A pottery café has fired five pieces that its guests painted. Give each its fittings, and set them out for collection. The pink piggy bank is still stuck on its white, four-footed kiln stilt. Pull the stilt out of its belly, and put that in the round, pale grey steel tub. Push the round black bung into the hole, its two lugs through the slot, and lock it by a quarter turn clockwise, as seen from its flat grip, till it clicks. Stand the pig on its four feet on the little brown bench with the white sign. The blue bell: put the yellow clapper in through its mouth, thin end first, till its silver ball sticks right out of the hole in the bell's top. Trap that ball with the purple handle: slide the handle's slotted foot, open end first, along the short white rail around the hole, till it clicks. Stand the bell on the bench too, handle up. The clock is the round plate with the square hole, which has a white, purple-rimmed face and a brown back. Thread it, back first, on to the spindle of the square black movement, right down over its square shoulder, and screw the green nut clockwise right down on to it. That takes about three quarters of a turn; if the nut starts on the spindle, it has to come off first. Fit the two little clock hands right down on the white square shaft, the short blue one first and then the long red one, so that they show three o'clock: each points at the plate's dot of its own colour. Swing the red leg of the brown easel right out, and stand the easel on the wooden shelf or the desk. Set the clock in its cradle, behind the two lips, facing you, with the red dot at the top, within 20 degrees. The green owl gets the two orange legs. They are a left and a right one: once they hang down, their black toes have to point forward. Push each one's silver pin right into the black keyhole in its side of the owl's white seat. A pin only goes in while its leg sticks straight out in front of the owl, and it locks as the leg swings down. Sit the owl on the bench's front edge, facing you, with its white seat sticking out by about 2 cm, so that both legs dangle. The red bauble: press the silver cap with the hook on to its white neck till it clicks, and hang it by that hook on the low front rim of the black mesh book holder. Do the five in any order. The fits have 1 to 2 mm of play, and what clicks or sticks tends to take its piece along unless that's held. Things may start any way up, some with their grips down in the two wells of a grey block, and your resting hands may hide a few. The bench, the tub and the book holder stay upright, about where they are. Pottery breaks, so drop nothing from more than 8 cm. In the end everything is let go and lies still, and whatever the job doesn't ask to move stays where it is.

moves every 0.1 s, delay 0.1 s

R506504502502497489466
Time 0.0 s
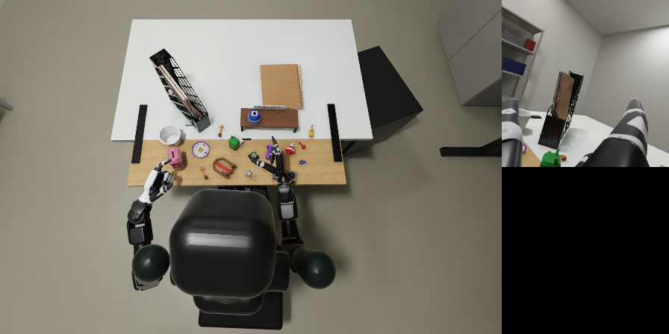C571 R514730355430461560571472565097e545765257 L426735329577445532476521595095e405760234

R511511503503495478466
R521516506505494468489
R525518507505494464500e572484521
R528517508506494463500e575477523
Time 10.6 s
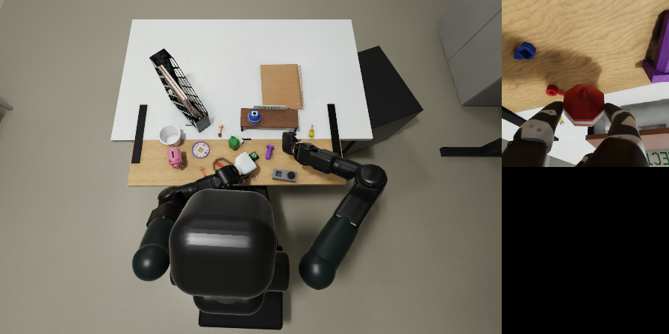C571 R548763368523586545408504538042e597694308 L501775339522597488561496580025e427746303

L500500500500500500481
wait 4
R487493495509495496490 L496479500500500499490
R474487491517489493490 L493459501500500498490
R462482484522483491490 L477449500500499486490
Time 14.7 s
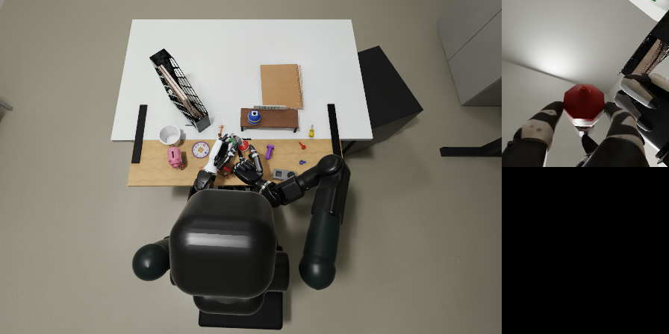C571 R496730352471474592414548486042e572702320 L489720355571433522485517597025e441764267

L500497501
hold
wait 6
L499499499501500501490
L499499499
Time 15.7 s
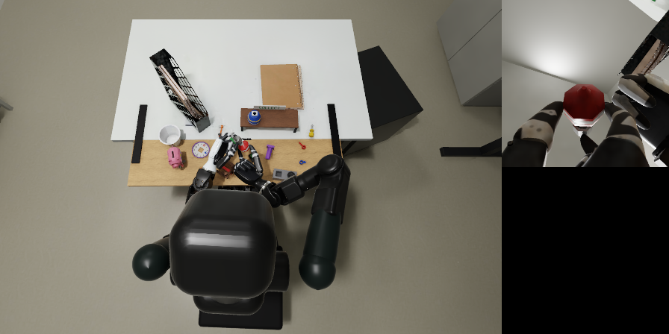C571 R496730352471474592414548486042e572702320 L489719355572434520487516598025e440764269

L499502499
L500506500
L500505500
L501506500
L502506499e493501499
L503508499e493501499
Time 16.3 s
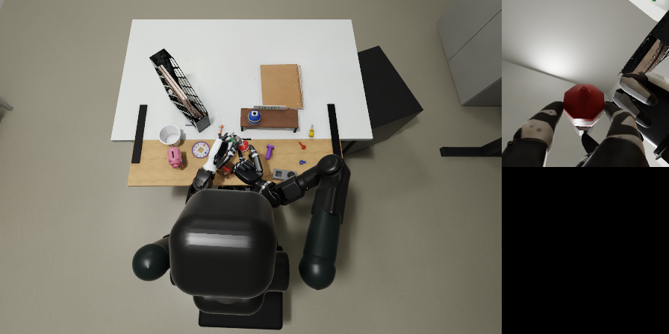C571 R496730352471474592414548486042e572702320 L490720355572433520487515598025e440764269

L503509499
L503508499
L504508499
L503505499
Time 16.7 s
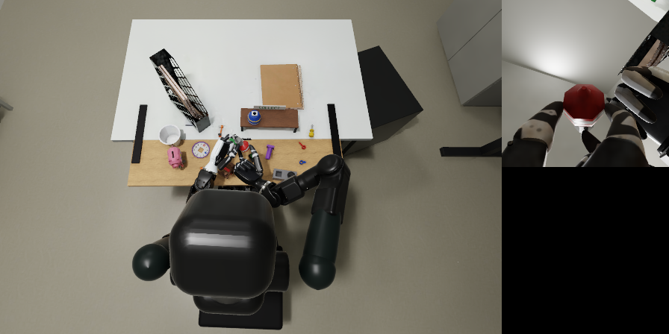C571 R496730352471474592414549486042e572702320 L490722355572434520487514598025e439764268

L501504499
L501503499
L501502499
L501502499
L501502499
L501502499
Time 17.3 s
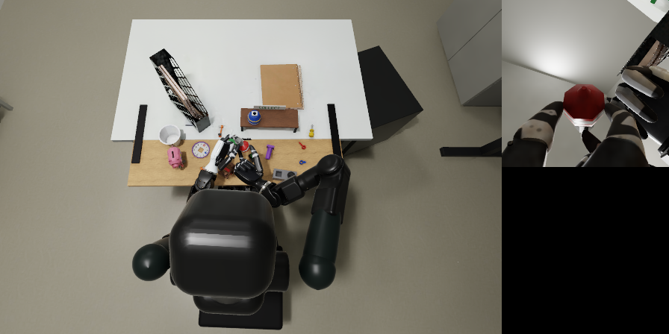C571 R496730352470474592414549486042e571702320 L490723354572434520486514598025e439764268

hold
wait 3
R496492501 L505506499
R492485501 L509512498
R489479502 L512517497
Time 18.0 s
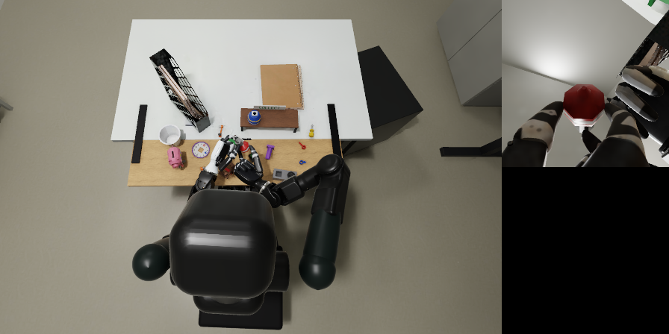C571 R496730352471477593414549485042e571702320 L490724354572433520485514598025e439765268

R487477502503498501490 L514519496
R489478502504498502490 L514518496497503502490
R490478502505498503490 L514516496496504503490
R491478502505498504490 L514516496496504503490
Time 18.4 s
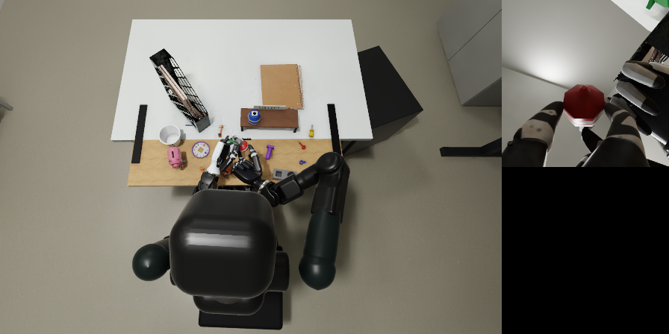C571 R495730352471480594416552485042e570700321 L490724355569431521482511598025e441765267

R491478501505498504490 L515516496496505503490
R491478501505498504490 L515516495496505504490e497500499
R491478502505499504490 L515516495496505504490
R491478502505499504490 L515516496496505504490
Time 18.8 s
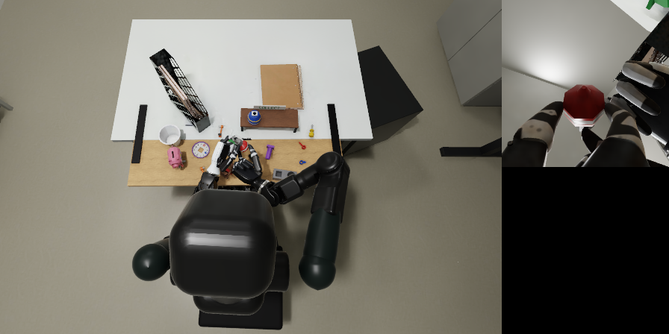C571 R495730352471481594416552484042e570699321 L490724355568430521481512598025e441765266

R491478501506498505490 L515515496496505504490
R491478501506498505490 L515515496496505504490
R490477501506498505490 L515515496496505504490
R491478501505498505490 L515516496496505504490
R491478501505498505490 L515516496496505504490
R491478501505498505490 L515515496496505504535
R491478501505498505490 L515515496496505504535
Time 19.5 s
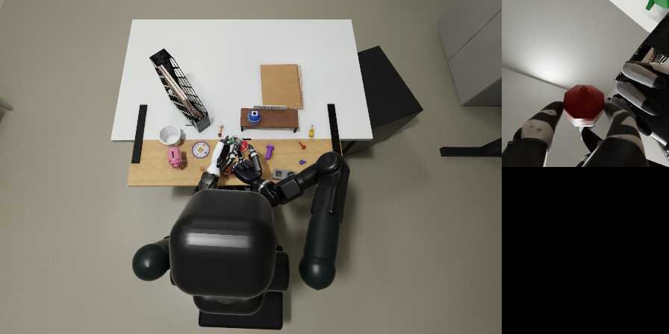C571 R495730352471481594416552484042e570699321 L490725354569431521482512598027e440765266

R491478501505498505490 L514515496496505503521
R494487500504499502490 L506510498497503502505
R497495500 L505507499498502502500
R498498500 L505503498
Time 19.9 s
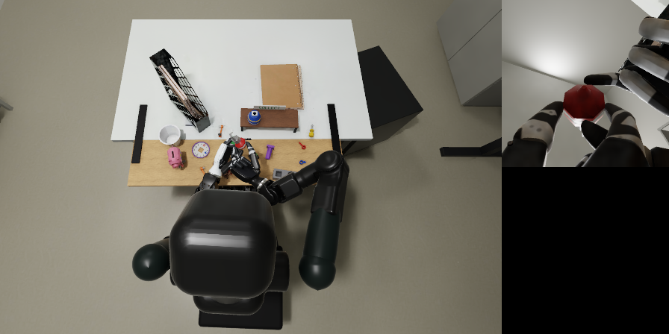C571 R493724353470475592414550486042e569698322 L493728354571433521485515598047e440765266

L504502498
L504502498
L504502498
L484493502
L464484505
L443484497
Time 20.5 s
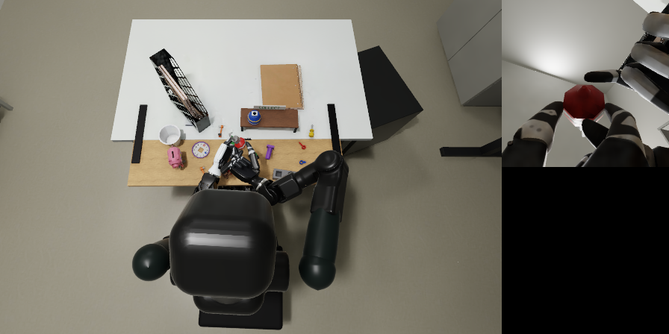C571 R492723353470473592414549486042e569698322 L490728353573435520489518598047e435765265

R502504500 L430489489502497500500
R488514511492498503490 L431494481502497501500
R473522522485496506490 L434498479501497501500
R460526529481494507490 L444498481
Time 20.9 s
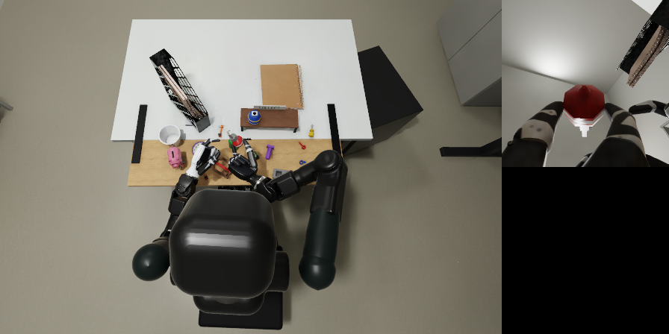C571 R488725356469478592412544481042e567698322 L469724349572433519488516598047e422765262

R453527530479493508490 L452498484
R451527531479493509490 L464497488
R450528530479493509490 L473496492
R451528528479493509490 L485496496
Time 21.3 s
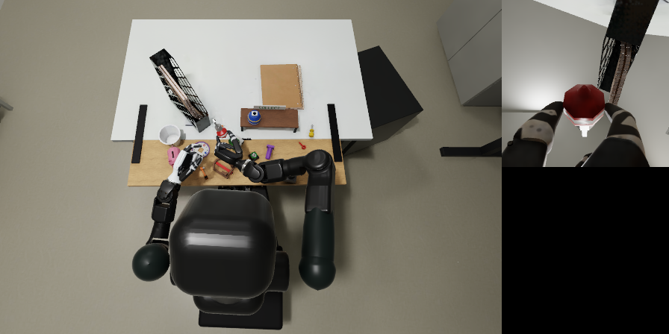C571 R472734370461500592411524463042e558701323 L454725344572434520487516598048e412763255

R452527526480494509490 L492495499
R459525522486495506490e461531490 L495495500
R464523517491497504490e461530487 L495494500
R475524509494498501490 L495494500
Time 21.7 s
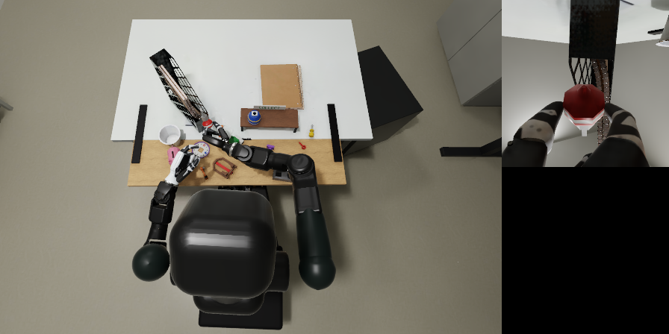C571 R456741384454514588412505453042e545709322 L452725343573435521487516598048e410763253

R481520504496499500490 L495494500
R487509500 L497496500
R492504497 L498497500
R496503496 L499498500
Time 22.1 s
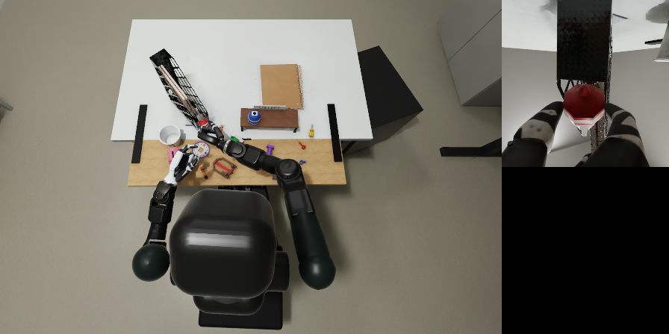C571 R451747387454518587412504452042e535714320 L451724343572434520486515598048e410763253

R499502498
R500502498
R500502498
hold
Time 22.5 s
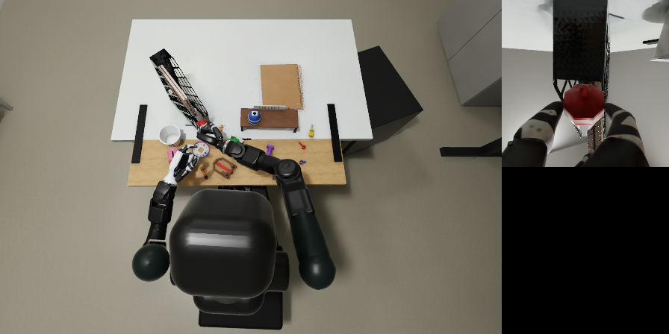C571 R450747386453518587412503452042e535714319 L451724343572434520486515598048e410763253

hold
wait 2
R501503500
R502506499
R502509499
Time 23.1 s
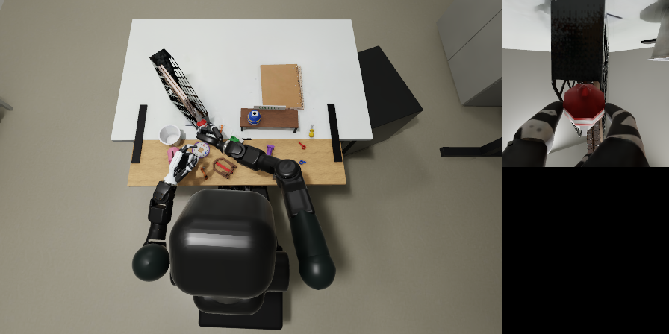C571 R450747386453518586413502452042e535714319 L451724343572434520486515598048e410763253

R502510499
R503509499499500499490
R501509498e501512495
R502509499e501513494
